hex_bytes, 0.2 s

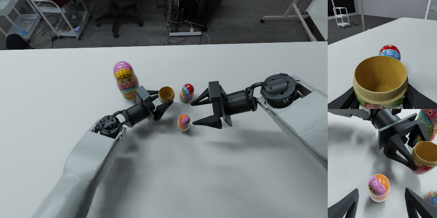R 81 446 203, -84 54 0, 0 -1 100, 58. L -9 495 286, 81 13 57, 57 2 -82, 49. Camera 559, -3 90 44, 100 3 0

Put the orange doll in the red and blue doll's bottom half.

7A67DF910808806806579800800800800800800EFB
